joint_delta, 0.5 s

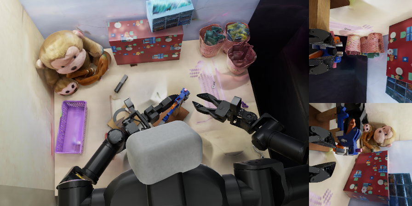R joints -19 -69 66 -94 -55 -29 17, 429 -207 140, 62 73 -29, 75 -66 -5, 36. L joints -12 20 -41 -82 106 21 -14, 446 -106 146, 54 -84 -2, 2 -1 100, 20. Camera 6 15 1266, 35 -2 -93, -10 -99 -2

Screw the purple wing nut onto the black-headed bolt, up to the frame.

R433363478383436729511502 L500500500500500500500480
